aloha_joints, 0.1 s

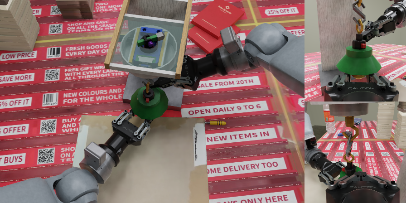R joints 35 56 -93 58 86 15 -64, 597 -29 124, 0 90 -43, 100 0 -1, 0. L joints -6 -46 78 -98 -66 -26 -23, 578 -18 53, 76 -64 -11, -65 -76 -1, 36. Camera 126 24 840, 51 -6 -86, -11 -99 0
[-0.110, -0.805, 1.362, -1.709, -1.144, -0.446, -0.410, 0.35, 0.610, 0.985, -1.630, 1.005, 1.508, 0.266, -1.110, 0.00]

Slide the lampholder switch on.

[-0.110, -0.805, 1.361, -1.708, -1.144, -0.446, -0.410, 0.19, 0.596, 1.004, -1.623, 0.947, 1.518, 0.267, -1.131, 0.00]
